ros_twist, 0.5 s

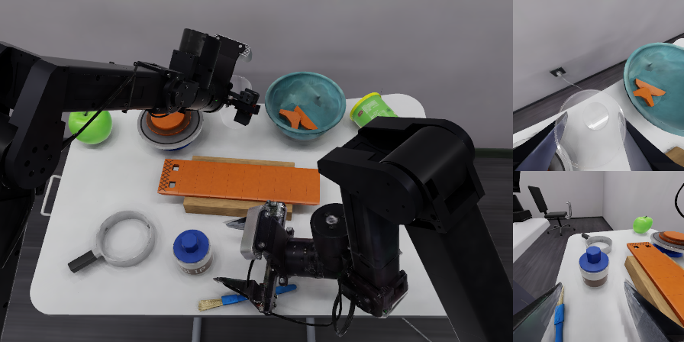R 222 24 59, 17 95 -27, 98 -17 1, 87. L 536 27 67, 58 -36 -73, -50 -87 3, 71. Camera -33 -27 708, 53 1 -85, 0 -100 -1

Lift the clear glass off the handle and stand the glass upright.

right_twist: {linear: {x: 0.000, y: 0.000, z: 0.000}, angular: {x: 0.00, y: 0.00, z: 0.00}}
right_gripper: {position: 0.087}
left_twist: {linear: {x: 0.002, y: -0.001, z: -0.016}, angular: {x: 0.00, y: 0.00, z: 0.00}}
left_gripper: {position: 0.058}
